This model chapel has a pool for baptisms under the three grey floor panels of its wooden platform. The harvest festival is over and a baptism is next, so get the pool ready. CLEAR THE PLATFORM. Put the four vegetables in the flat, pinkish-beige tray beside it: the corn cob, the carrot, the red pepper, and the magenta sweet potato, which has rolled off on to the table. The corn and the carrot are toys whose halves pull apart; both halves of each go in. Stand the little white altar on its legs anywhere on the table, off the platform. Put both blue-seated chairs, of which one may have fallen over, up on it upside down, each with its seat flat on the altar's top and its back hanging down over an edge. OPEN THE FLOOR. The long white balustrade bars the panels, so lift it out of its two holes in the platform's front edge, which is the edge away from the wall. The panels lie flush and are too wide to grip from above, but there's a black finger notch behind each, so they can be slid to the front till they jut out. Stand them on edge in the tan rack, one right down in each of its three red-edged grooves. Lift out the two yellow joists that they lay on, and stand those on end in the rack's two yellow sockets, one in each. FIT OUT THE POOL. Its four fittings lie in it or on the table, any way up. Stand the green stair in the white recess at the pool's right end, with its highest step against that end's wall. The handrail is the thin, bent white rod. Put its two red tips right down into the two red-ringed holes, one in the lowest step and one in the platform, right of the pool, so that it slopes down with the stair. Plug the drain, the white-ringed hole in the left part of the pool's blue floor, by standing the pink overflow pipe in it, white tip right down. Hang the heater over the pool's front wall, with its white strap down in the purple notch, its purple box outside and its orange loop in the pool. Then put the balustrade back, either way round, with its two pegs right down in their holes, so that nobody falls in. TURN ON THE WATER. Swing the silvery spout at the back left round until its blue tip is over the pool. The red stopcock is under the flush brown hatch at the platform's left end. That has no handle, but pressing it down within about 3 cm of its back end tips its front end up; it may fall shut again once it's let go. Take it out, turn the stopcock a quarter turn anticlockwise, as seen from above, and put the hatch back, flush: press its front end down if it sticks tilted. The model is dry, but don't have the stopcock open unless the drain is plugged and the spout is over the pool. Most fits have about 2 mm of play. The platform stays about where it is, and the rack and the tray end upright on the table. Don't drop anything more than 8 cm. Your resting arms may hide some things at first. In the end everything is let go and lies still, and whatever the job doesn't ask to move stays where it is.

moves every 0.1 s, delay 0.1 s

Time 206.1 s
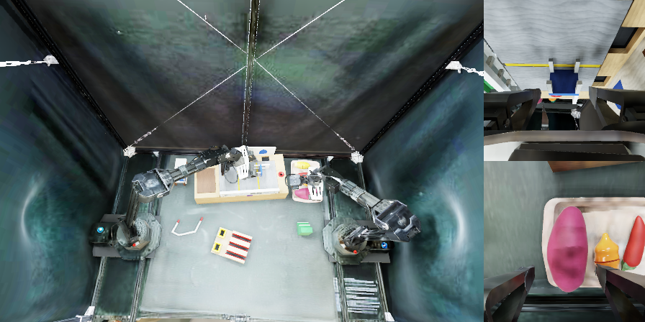C565 R589793348503600497493497400064 L528777369560580508511502401062

L499509498
L499508500
L500508499
L500508499
L500507499
L499507499
L500507499
L500506500
L499505499
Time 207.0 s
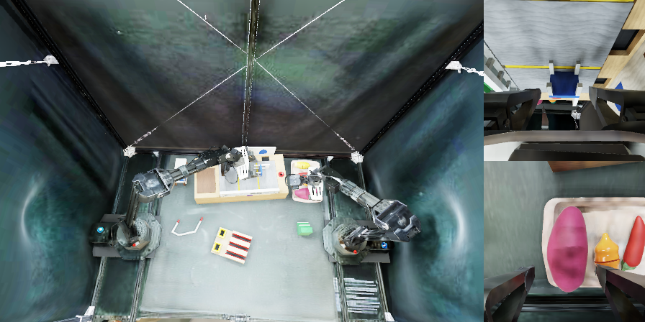C565 R589793348503600497493497400064 L528777369559580508511502401062

L499504499
L500504500
L500504500
L499504499
L499504499
L500504500
L500504500
L499504499
L499504499
L500504500
L500504500499500500460
L499504499499500501460
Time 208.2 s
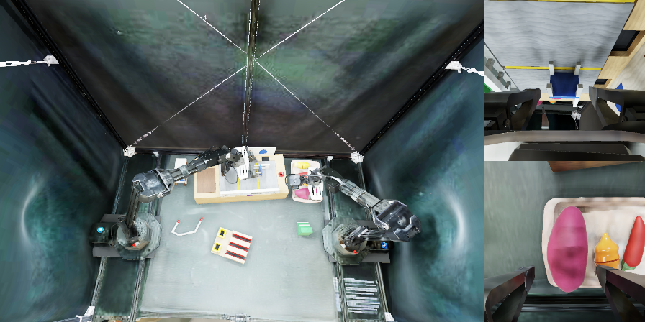C565 R589793348503600497493497400064 L528777369559580508511502401056

L499504500499500501460
L499505500500500501460
L499504500500500501460
L499505500499500501460
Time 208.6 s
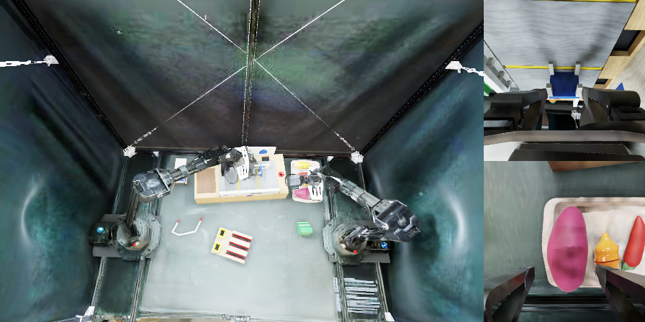C565 R589793348503600497493497400064 L528777369559580507511501401043

L499479500
L499455500
L496435501502502501490
L493423503505504501490
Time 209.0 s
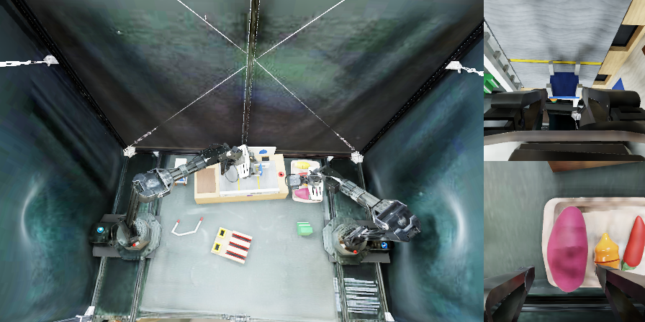C565 R589793348503600497493497400064 L527772369557582506511500401043

L481431504509507505490
L471443505512510509490
L465464507514512511490
L462477509514513512490
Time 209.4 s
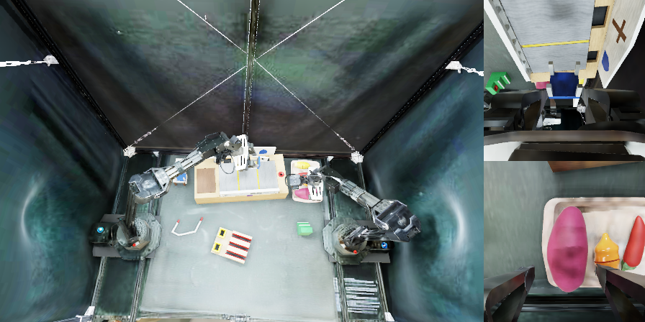C565 R589793348503600497493497400064 L522753368550586507499509400043

L461487510514513512490
L461490510515513513490
L461492509515513513490
L460495508514513514490
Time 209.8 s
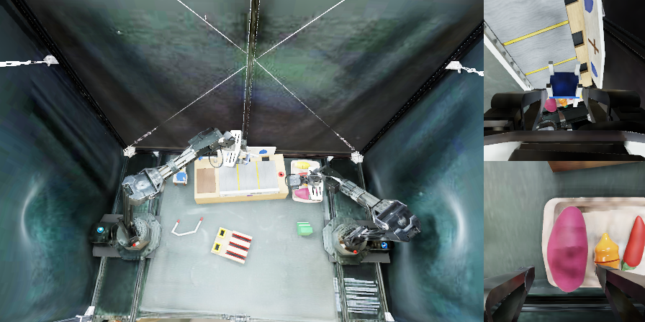C565 R589793348503600497493497400064 L510749370539591514480523405043

L460496508514513514490
L459496508514513514490
L459497508514512514490
L459497508514512514490
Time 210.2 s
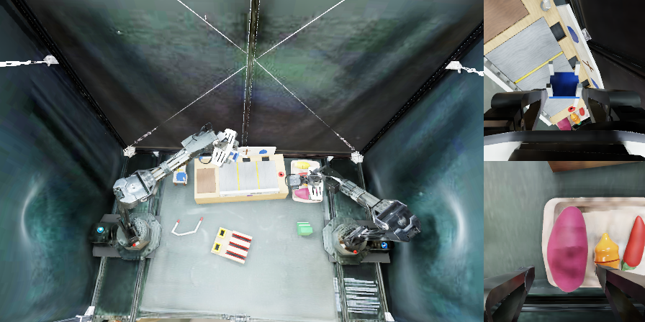C565 R589793348503600497493497400065 L498748372527594523459532415043

L459498508514513514490
L460498508514513514490
L461498508514513514490
L461499507514514515490
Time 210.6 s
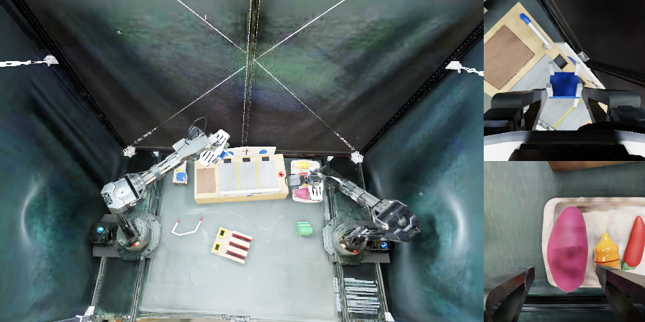C565 R589793348503600497493497400065 L485747374517593534441537428043

L461499507514514515490
L462499507514514515490
L463499507514514515490
L463500507514514515490
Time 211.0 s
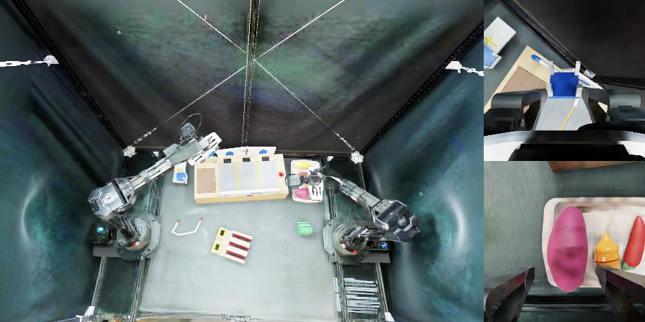C565 R589793348503600497493497400065 L472747376508589546424535446043

L463500507514514515490
L463500507515514515490
L463500507515514516490
L463500507514514516490
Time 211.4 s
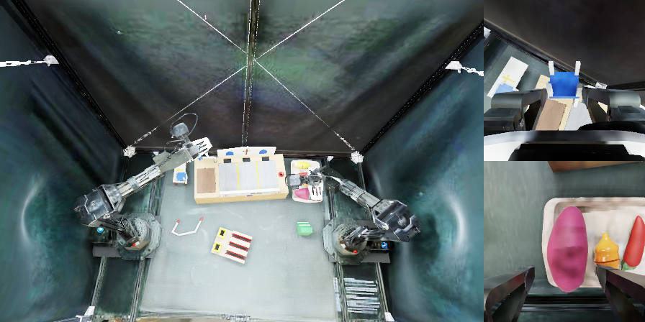C565 R589793348503600497493497400065 L460746377503581558411529465043

L463501507514514516490
L464501507514514516490
L463506508514514516490
L462509509514513516490
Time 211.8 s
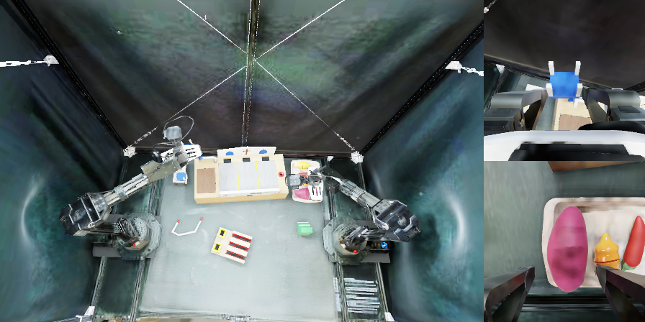C565 R589793348503600497493497400065 L449745378502571570403517486043

L469523508511510513490
L477534507508508511490
L482540506506506509490
L488543505504504507490
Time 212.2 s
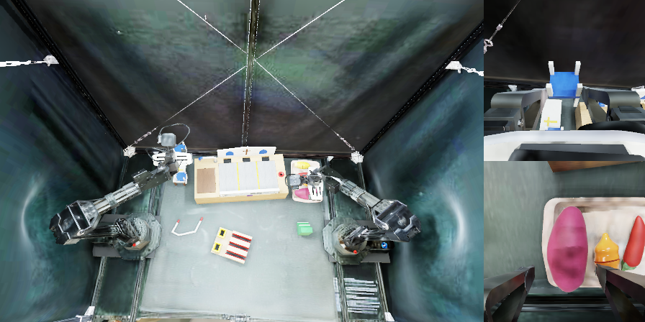C565 R589793348503600497493497400065 L440752379504562578400506499043

L493542504502502505490
L496539503500501504490
L497535503500501504490
L497525503500501504490
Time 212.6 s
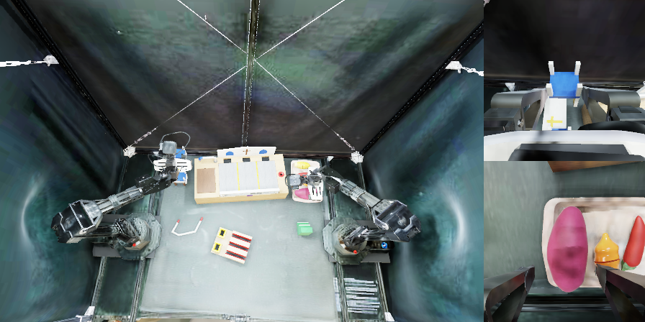C565 R589793348503600497493497400065 L438764379504560580400505502043

L496521503499500505490
L496520503499500504490
L496520503499500504490
L496518502499500504490
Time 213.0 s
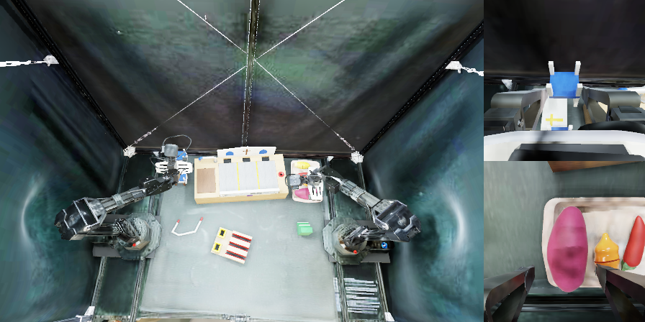C565 R589793348503600497493497400065 L438769380504560580400504502043

L496517502499500504490
L496516502500500503490
L496516502500500503490
L496515502499500504490
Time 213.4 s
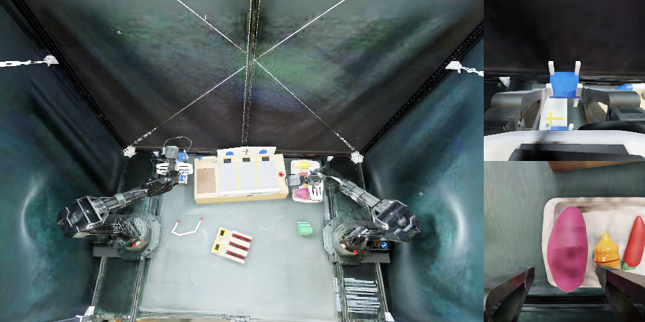C565 R589793348503600497493497400065 L438773380504560580400505502043

L496512502499500504490
L496510502499500504490
L496508502499500503490
L496507501499500503490
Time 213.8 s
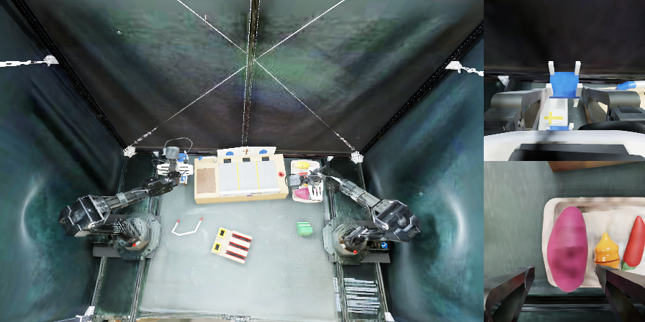C565 R589793348503600497493497400065 L438774380504560580400504502043

L495507501499500503490
L495507501499500503490
L495507502499500503490
L495506502500499503490
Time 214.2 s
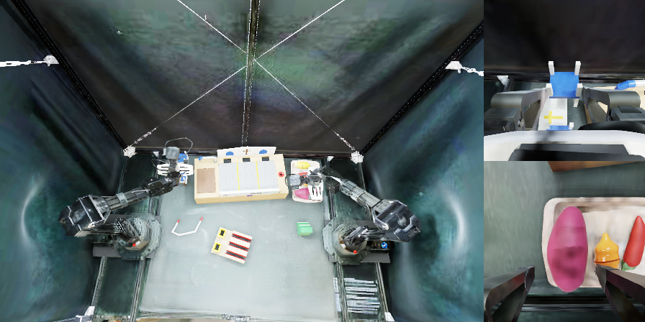C565 R589793348503600497493497400065 L438774380505560580400504503043

L495507502499500503490
L495506502499500503490
L496507501499500503490
L495506501500500504490
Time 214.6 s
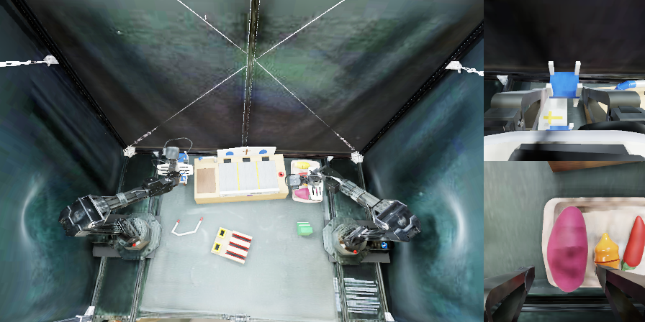C565 R589793348503600497493497400065 L438775380505560580400505503043

L496506502500500504490
L496506501499500504490
L496507501499500503490
L497506501499500503490
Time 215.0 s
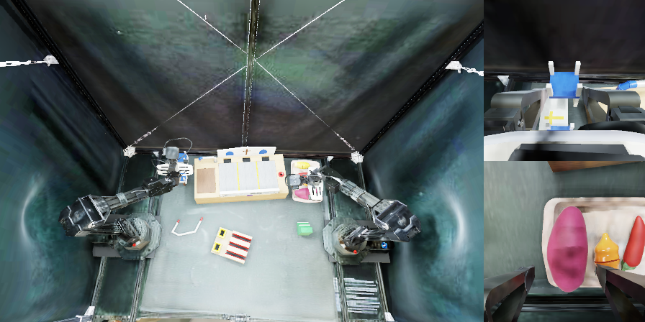C565 R589793348503600497493497400065 L438775380504560580400504502043

L497505502500500503490
L497506501499500503490
L497506501499500503490
L497506501499500503490
L497505502500500503490
L496505502500500503490
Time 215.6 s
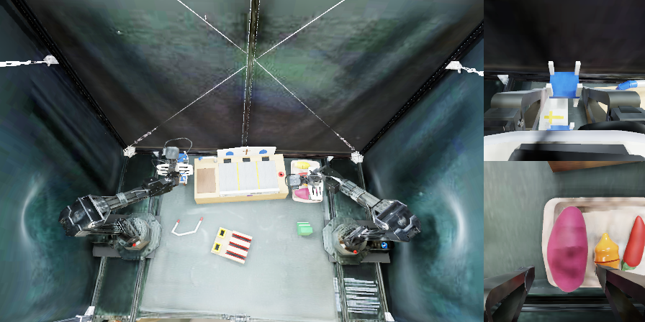C565 R589793348503600497493497400065 L438775380504560580400504502043

L496510502500501504490
L496514502499502503490
L496518502499502503490
L495519502499501503490
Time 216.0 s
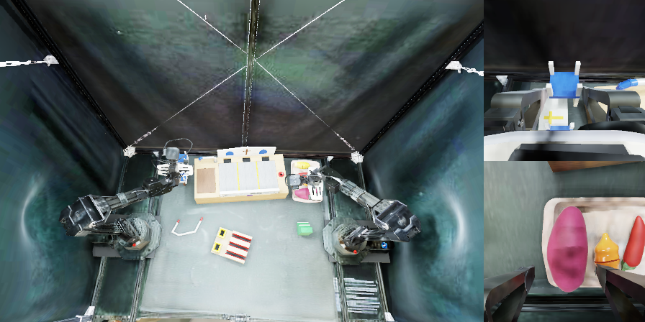C565 R589793348503600497493497400065 L438776380506559580400505504043

L494521502499500504490
L494523501499500504490
L494524501499500504490
L493523501499500504490
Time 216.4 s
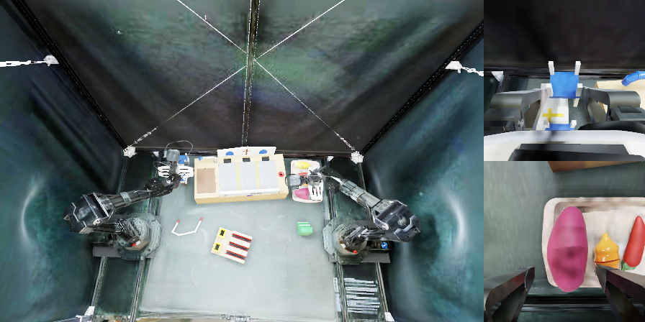C565 R589793348503600497493497400065 L438781380506560580400505504043

L493521501499501504490
L493516501499500504490
L493515501499500504490
L494515501499500504490
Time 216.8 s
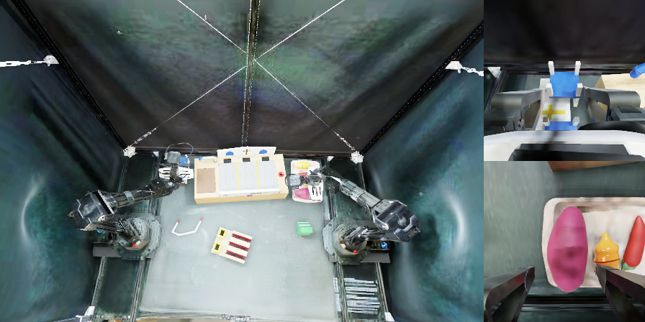C565 R589793348503600497493497400065 L438785380506560580400505505043

L494515501500500504490
L493516501499500503490
L493516501499500504490
L493513500499500504490
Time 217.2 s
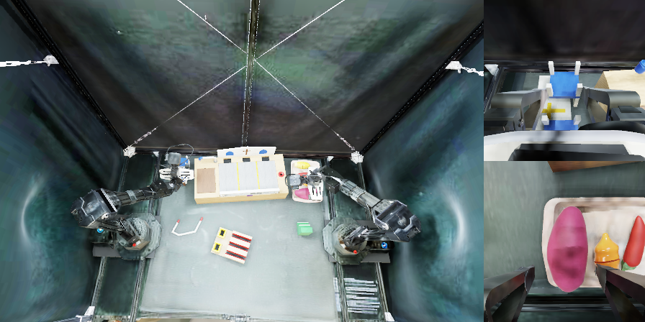C565 R589793348503600497493497400065 L438788380507559580400505505043

L493510500499500504490
L494508500499500503490
L494508500499500503490
L494508500499499503490
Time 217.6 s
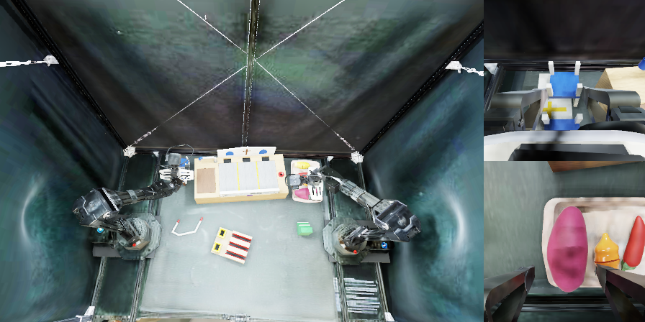C565 R589793348503600497493497400065 L438789380507559580400504505044

L494507501499499503490
L494507501499499503490
L494507501499499503490
L494506501499500503490
L494506501500500503490
L494506501500499503490
L494506501499499503490
